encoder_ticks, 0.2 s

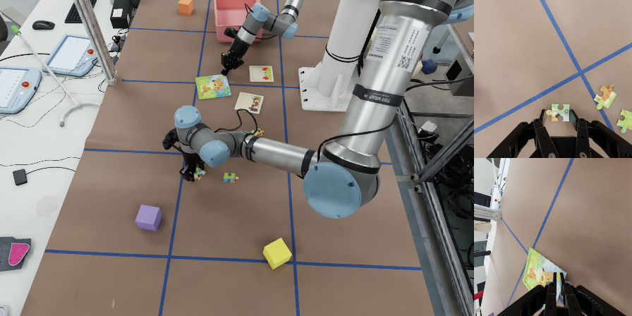R joints 22 -59 84 -48 80 134, 473 -62 24, 49 30 -82, -70 -43 -57, 11. L joints -53 -107 -80 -116 -124 -19, 546 486 15, 0 0 -100, -48 -88 0, 59. Camera 397 1098 1017, 0 -57 -82, -100 -3 2
2298,1379,3007,1503,2962,3568,11,1445,834,1140,727,632,1830,59

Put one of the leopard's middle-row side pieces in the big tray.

2298,1379,3007,1503,2962,3568,5,1448,831,1150,717,634,1829,60
